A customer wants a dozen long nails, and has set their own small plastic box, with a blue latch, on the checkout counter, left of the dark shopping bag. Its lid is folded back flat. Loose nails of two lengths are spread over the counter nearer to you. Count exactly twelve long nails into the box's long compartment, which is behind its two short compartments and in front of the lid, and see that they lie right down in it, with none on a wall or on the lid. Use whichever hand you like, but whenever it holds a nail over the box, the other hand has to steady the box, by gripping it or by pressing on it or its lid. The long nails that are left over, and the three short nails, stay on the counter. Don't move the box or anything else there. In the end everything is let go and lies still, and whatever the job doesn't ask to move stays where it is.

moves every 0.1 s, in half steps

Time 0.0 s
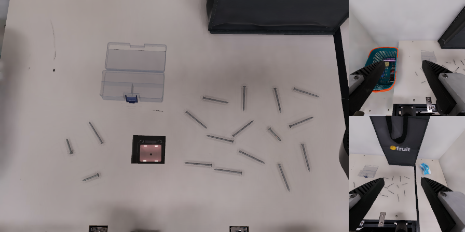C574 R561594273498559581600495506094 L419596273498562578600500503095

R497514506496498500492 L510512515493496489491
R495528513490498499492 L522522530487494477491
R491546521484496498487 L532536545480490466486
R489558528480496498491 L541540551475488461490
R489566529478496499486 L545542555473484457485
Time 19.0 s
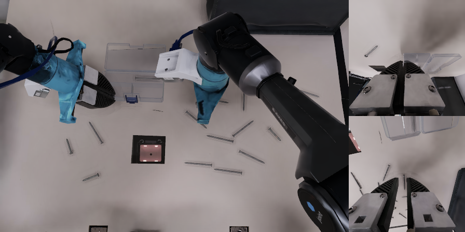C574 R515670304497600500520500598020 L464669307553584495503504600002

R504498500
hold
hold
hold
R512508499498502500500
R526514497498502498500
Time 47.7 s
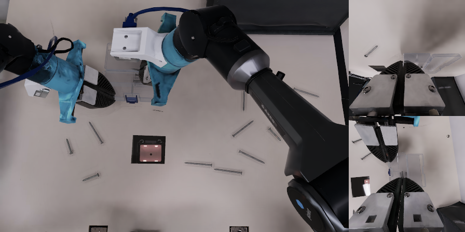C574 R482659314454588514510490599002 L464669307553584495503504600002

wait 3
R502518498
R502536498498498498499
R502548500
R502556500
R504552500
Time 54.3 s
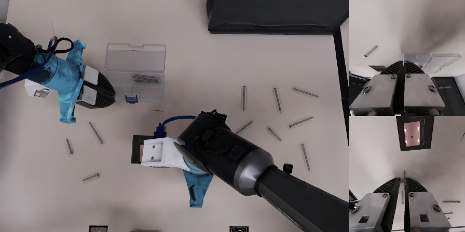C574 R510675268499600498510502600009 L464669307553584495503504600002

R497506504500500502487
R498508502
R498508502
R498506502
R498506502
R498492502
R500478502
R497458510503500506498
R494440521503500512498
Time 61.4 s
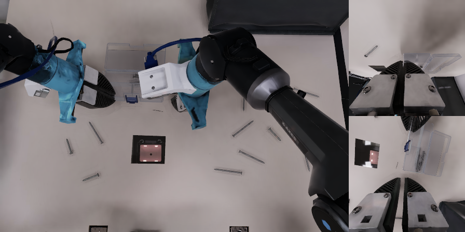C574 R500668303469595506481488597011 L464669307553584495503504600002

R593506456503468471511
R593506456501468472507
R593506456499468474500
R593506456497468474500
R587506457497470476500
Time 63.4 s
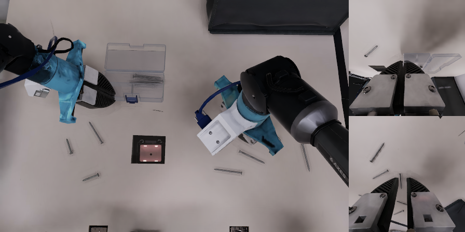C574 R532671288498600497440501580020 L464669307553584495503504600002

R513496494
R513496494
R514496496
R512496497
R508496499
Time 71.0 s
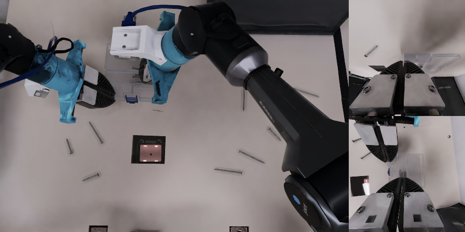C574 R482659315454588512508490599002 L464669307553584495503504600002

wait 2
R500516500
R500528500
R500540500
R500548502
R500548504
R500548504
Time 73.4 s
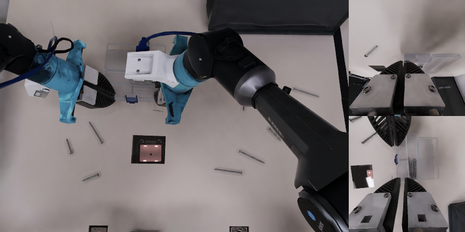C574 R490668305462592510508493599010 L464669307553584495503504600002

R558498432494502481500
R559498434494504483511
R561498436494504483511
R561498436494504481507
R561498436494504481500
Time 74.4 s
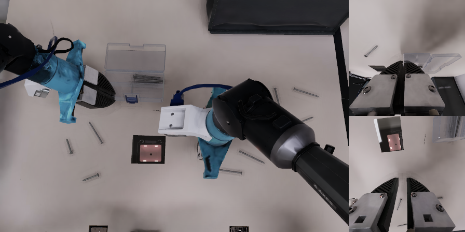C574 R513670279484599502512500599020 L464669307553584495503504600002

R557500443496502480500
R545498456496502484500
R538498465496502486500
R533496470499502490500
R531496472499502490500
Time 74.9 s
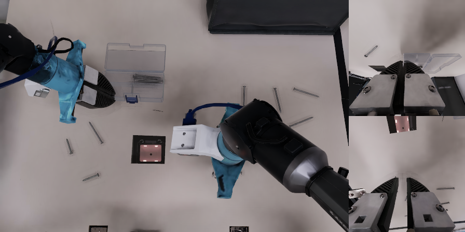C574 R520670271492600500513501599020 L464669307553584495503504600002

R524496479499502492500
R522496481499502492500
R520494483499502492500
R520494483499502492500
R518496486499502494500
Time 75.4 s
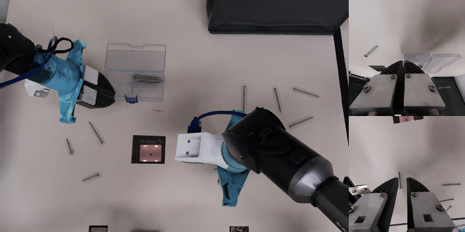C574 R523670268495600499514502599020 L464669307553584495503504600002

R518496486499502494500
R520496485499500494500
R517494488
R513494492
R509494495
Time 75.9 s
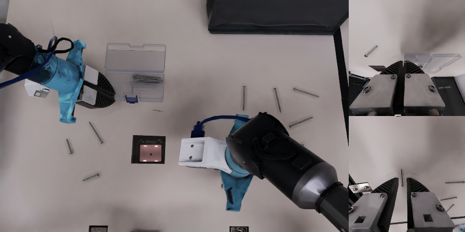C574 R524671266497600499514502599020 L464669307553584495503504600002

R508494497
R508494497
R510494497
R508496499
R504496500
hold
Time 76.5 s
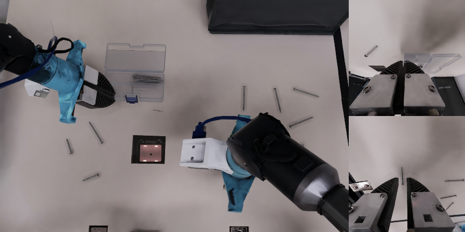C574 R526670266498600499514502599020 L464669307553584495503504600002

hold
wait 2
R498514498
R495528495
R495536495
R494538499
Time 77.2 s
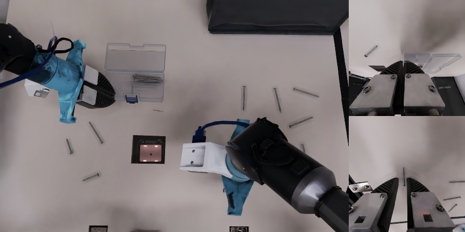C574 R526673264498600498514502599020 L464669307553584495503504600002

R496532500
R496524502
R498516502500502500493
R498510502500502500493
R498510502500500500495
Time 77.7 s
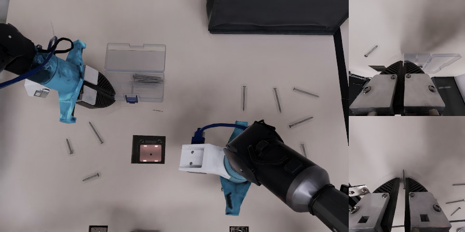C574 R525675264498600499515502599014 L464669307553584495503504600002

R500508500
R500508500
R500508500
R500506500500500498487
R500506500500500498487
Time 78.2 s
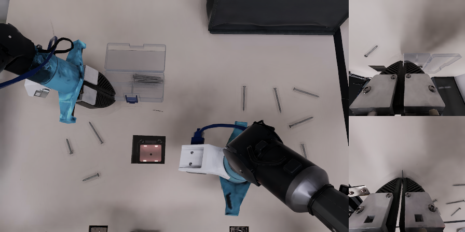C574 R525676264498600499514502599003 L464669307553584495503504600002

R500506502
R500506502
R500506502
R500504502
R500492502
R500480502
R494466515500500504498
R485452528503500508498
R472450550504498514498
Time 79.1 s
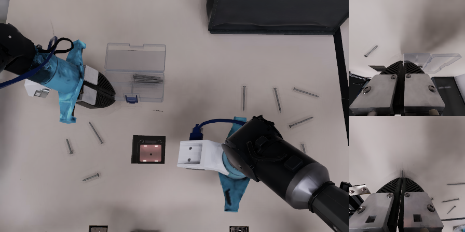C574 R524673267498600500514501599002 L464669307553584495503504600002

R464454565504498516498
R458462572504498518498
R456468572504498518498
R458470572504498518498
R456470572504496518498
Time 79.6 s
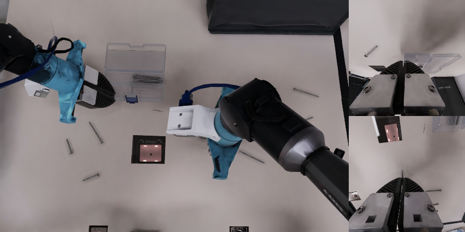C574 R516668282487599503512498599002 L464669307553584495503504600002

R456470572502496518498
R456468572502496518498
R456468572504498518498
R456466572504498518498
R456466572504498520498
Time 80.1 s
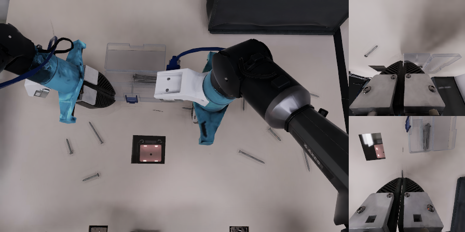C574 R508665297478597505511497599002 L464669307553584495503504600002

R459466574504496520498
R456466572504496520498
R454464572504496518498
R443466561504496518499
R434468552506496517498
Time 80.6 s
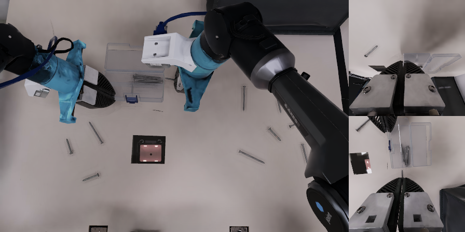C574 R499663312468594508510495599002 L464669307553584495503504600002

R423474533506496519498
R416478520506496519498
R405478512506496519499
R404476510506496519498
R429474509506498517499
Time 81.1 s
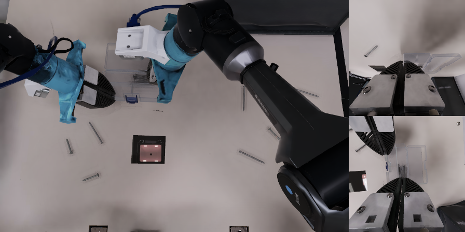C574 R484664315460591509508494600002 L464669307553584495503504600002

R438474507506500515499
R445474509506500515499
R447474510506502513499
R457474507505500511499
R460472505505500511498
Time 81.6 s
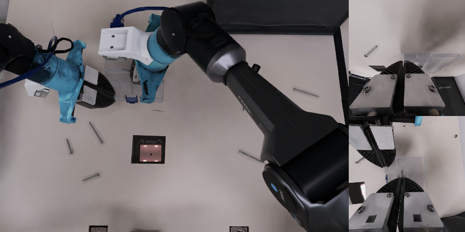C574 R476664316455589510508492599002 L464669307553584495503504600002

R464472504505500511499
R466472506503500512498
R466472506503500512499
R468470506503500510499
R468470504505500509499
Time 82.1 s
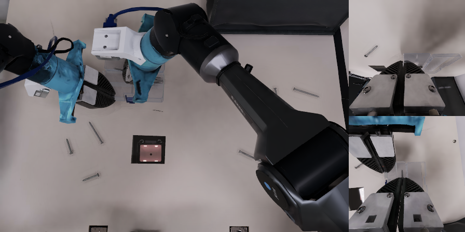C574 R472664317453588511508492599002 L464669307553584495503504600002

R468470504505500509499
R476472503503500510499
R482472504503502508499
R486472504503502508499
R487472506503502508499
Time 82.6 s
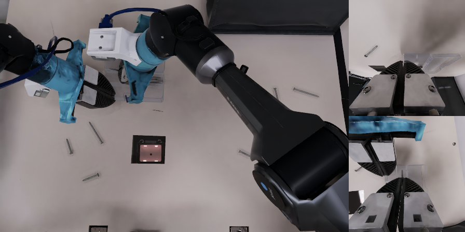C574 R470665317452587511508491599002 L464669307553584495503504600002

R486472504503500508499
R488472503503500506499
R490474503503500506499
R494482501
R498488498
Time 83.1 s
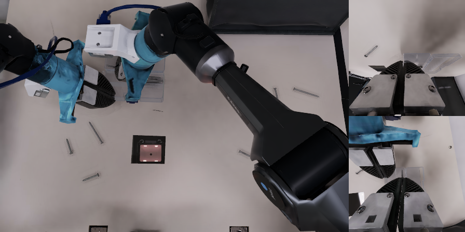C574 R469662317450586512509491599002 L464669307553584495503504600002

R500490498
R500492498
R500496498
hold
hold
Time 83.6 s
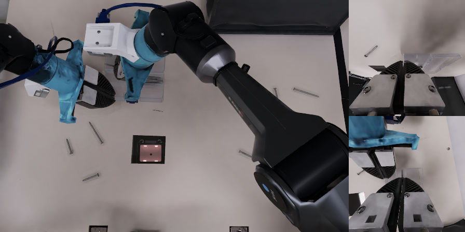C574 R468661317449585513509490599002 L464669307553584495503504600002

hold
R502516500
R502530500
R502542500
R502550500
R502550502
R502548502
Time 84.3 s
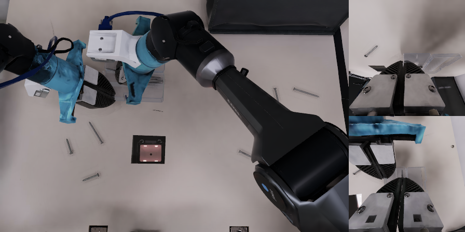C574 R468666317449585513509490599002 L464669307553584495503504600002

R502540502
R502532502
R502524502500500498514
R502520502500500498508
R502520500
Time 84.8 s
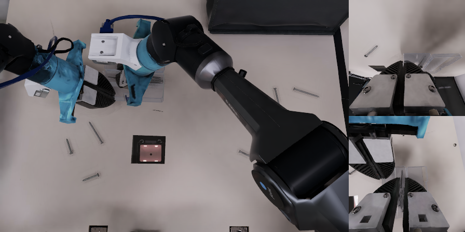C574 R468668317449585514509490599011 L464669307553584495503504600002

R504520500
R504520500
R502516500
R504516498
R505498493
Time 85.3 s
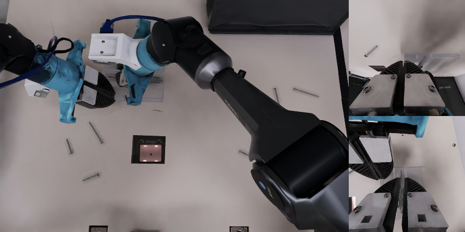C574 R468669318448584515509489599010 L464669307553584495503504600002

R507482491496500497500
R530482478491504491500
R550482466490506487500
R571486455488508485500
R581494450488510483500
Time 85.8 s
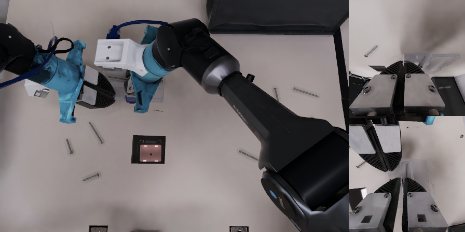C574 R474668311454588510510494599009 L464669307553584495503504600002

R583496454490512485500
R584492460492514485500
R584496460492514485512
R585498457492514483512
R585496457492514483507
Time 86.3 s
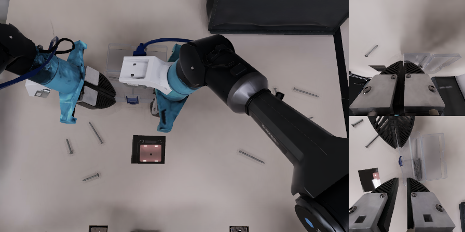C574 R488668301463593507517499598020 L464669306553584494504504600002

R588494459492516483500
R594500460492516481500 L494500503
R590496461494516483500 L494500503
R584492462494514485500 L496500502
R582492462496514484500
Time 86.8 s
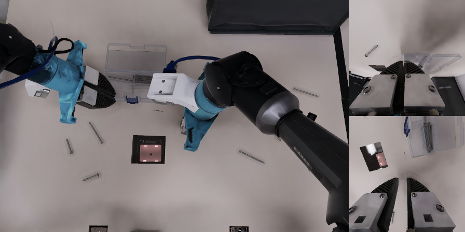C574 R505670292475597504525503597020 L464669307553584494503505600002

R584494462496516484500
R584494460496516484500
R584494460496516482500
R584494460496516482500
R584496460496516482500
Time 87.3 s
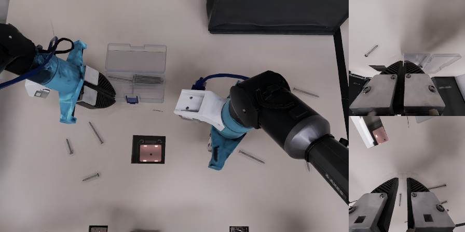C574 R520670282486599502534504594020 L464669307553584494503505600002

R580496464496514484500
R561494474499512488500
R552492480499510490500
R544492483501508490500
R542492485499508490500
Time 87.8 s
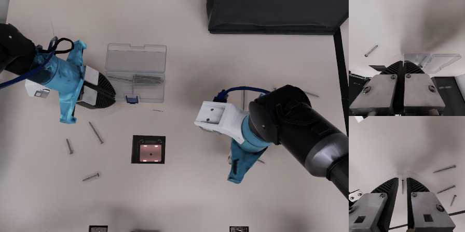C574 R530671276493600500539503592020 L464669307553584494503505600002

R535492490501508492500
R531492492501508494500
R527492493502506496500
R527492493502506496500
R524492495501506494500
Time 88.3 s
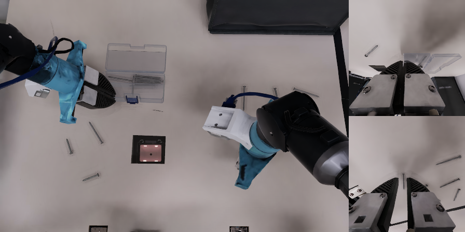C574 R533671274495600499542503591020 L464669307553584494503505600002

R524492495501506494500
R526492495501506494500
R522492495502504496500
R518492498
R514492500
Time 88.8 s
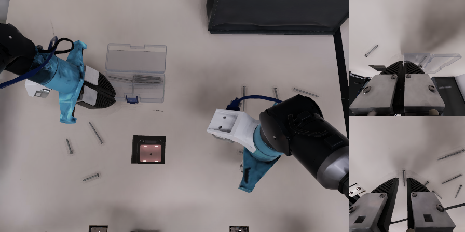C574 R536671273497600498543503590020 L464669307553584494503505600002

R512490503
R512490503
R513490505
R508492503
R504496502
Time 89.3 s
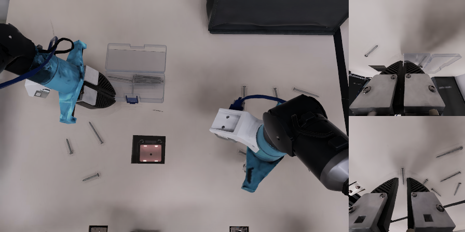C574 R537670273498600499544502590020 L464669307553584494503505600002

hold
hold
hold
R498514500
R498528496
R498534496
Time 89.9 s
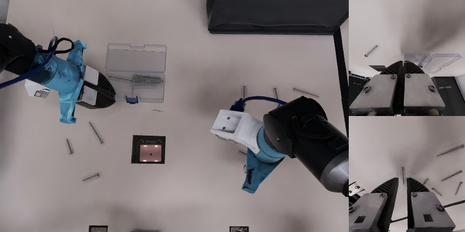C574 R537672272498600499544502590020 L464669307553584494503505600002

R496538497
R496530498
R496524500
R496516500500500500493
R496514500500500500493
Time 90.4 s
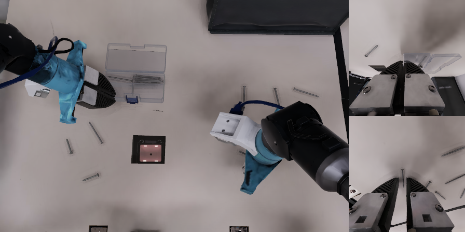C574 R537675272498600500545501589016 L464669307553584494503505600002

R496512498498500500495
R498510498
R498510498
R496510498
R496508498500498500486
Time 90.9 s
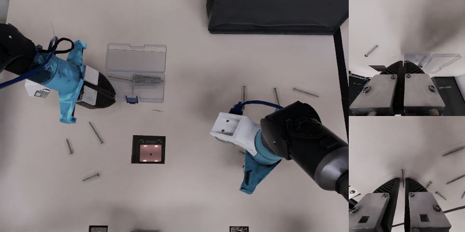C574 R537676272498600499545502589009 L464669307553584494503504600002

R496506498500498500486
R498506500
R498506500
R498506500
R498506500
R500492500
R498478500
R487464512500496504499
R477450523503494508499
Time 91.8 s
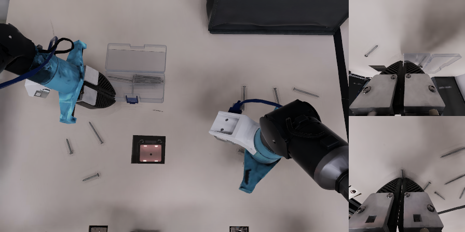C574 R537674273498600500544501590002 L464669307553584494503504600002

R461450541505490511499
R448454553506488515499
R441462560504488518499
R439468560504488518499
R439468560504488516499
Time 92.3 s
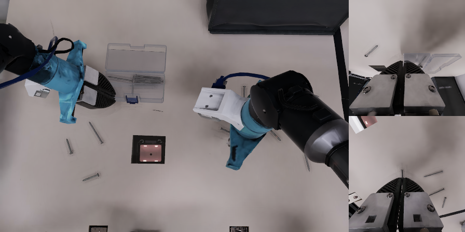C574 R526669285489599503537501593002 L464669307553584494503504600002

R439468560504488516499
R439466560506488515499
R439466558506488517499
R437464558506486517499
R437464558506486517499
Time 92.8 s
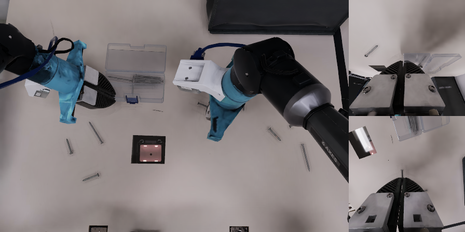C574 R515666298479598506531501595002 L464669307553584494503504600002

R437464558506486517499
R437464558506486515499
R436464556508486515499
R434462556508488517499
R427464547508486517499
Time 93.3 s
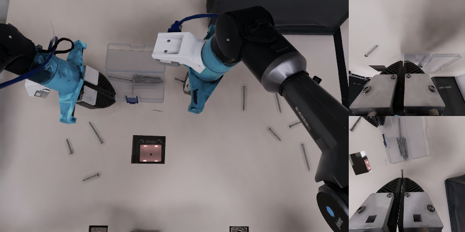C574 R503663310469595508523499597002 L464669307553584494503504600002

R422466540508486517499
R414470525508486517499
R409474513508486517499
R406476507510486517499
R408476507512488517499
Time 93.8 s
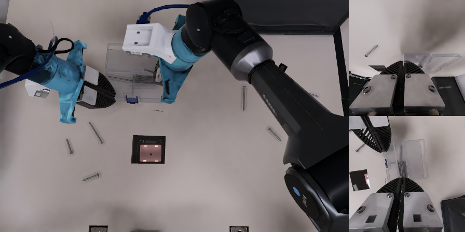C574 R487663314460591508515497599002 L464669307553584494503504600002

R432474508510492515499
R441472509510494513499
R447470509510494513499
R449470508509494511499
R458470505509494511499
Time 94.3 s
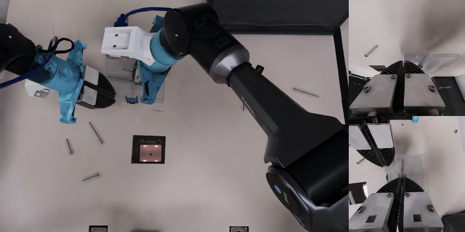C574 R477664315455589510512494599002 L464669307553584494503504600002

R464470504507494509499
R468470506507496509499
R471470508507496509499
R470470506507496509499
R476470505505496507499
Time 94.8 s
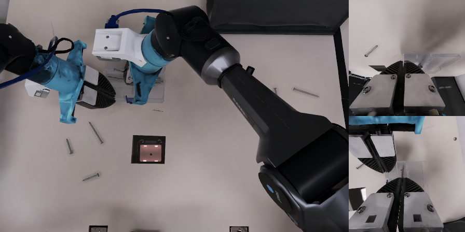C574 R473665316453588511510493599002 L464669307553584494503504600002

R476470505505496507499
R474470505507496507499
R476470503507496507499
R480470502505496507499
R484468504505498507499
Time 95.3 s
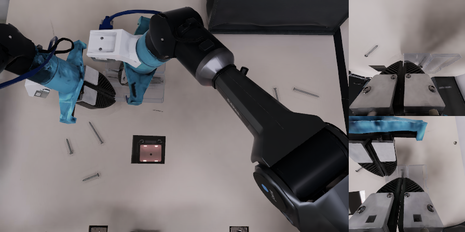C574 R470665316452587511509492599002 L464669307553584494503504600002

R488468503505498507499
R490468503505498505499
R490468503505498505499
R492470503505498505499
R492472501
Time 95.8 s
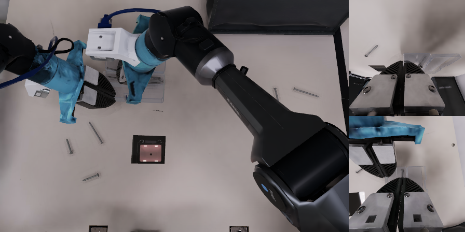C574 R469664316451586512509491599002 L464669307553584494503504600002

R494476501
R496482500
R500488498
R502498496
R502502496
